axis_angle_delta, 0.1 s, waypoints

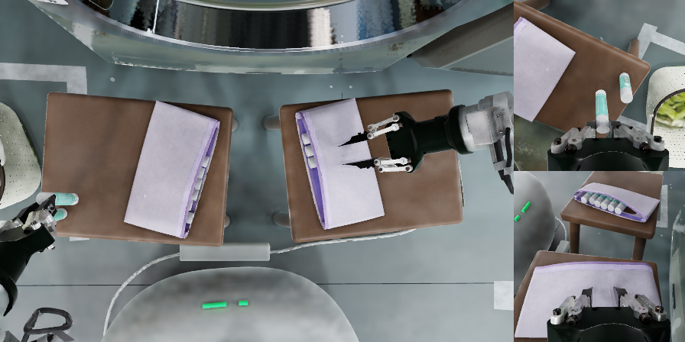R 459 -197 288, -17 68 -71, 97 25 0, 30. L 391 264 361, 42 3 -91, -33 94 -12, 18. Camera 452 -2 956, -3 -6 -100, 0 -100 6

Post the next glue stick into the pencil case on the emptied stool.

right position: 0.0 -0.1 0.0; rotation: -0.52 0.44 -0.73 0.1; gripper: 3.0
left position: 0.1 -3.1 1.9; rotation: -0.69 0.37 0.62 8.9; gripper: 0.0
